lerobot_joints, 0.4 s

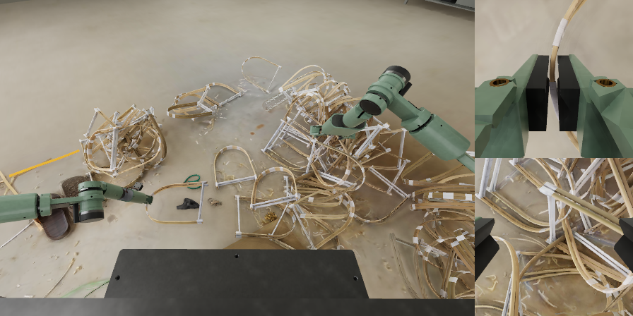R joints 151 -56 -129 -91 39 95 56, 725 -337 318, 56 -8 -82, -14 -99 0, 75. L joints 61 56 -24 -90 -22 52 -65, 596 373 72, 41 -10 -90, -22 -97 1, 6. Torso joints 16. Base. Camera 106 -1 899, 66 0 -75, 0 -100 0
{"right_j1.pos": 151.0, "right_j2.pos": -56.2, "right_j3.pos": -128.7, "right_j4.pos": -90.8, "right_j5.pos": 38.9, "right_j6.pos": 94.8, "right_j7.pos": 56.1, "right_grip.pos": 100, "left_j1.pos": 61.0, "left_j2.pos": 56.2, "left_j3.pos": -23.8, "left_j4.pos": -89.9, "left_j5.pos": -21.5, "left_j6.pos": 51.6, "left_j7.pos": -64.6, "left_grip.pos": 8, "t1.pos": 15.8, "forward.pos": 0.0, "left.pos": 0.0, "turn_left.pos": 0.0}

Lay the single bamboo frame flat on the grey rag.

{"right_j1.pos": 151.0, "right_j2.pos": -56.2, "right_j3.pos": -128.7, "right_j4.pos": -90.8, "right_j5.pos": 38.9, "right_j6.pos": 94.8, "right_j7.pos": 56.1, "right_grip.pos": 100, "left_j1.pos": 61.8, "left_j2.pos": 59.5, "left_j3.pos": -22.3, "left_j4.pos": -81.9, "left_j5.pos": -19.8, "left_j6.pos": 46.3, "left_j7.pos": -64.3, "left_grip.pos": 0, "t1.pos": 15.8, "forward.pos": 0.0, "left.pos": 0.0, "turn_left.pos": -0.1}
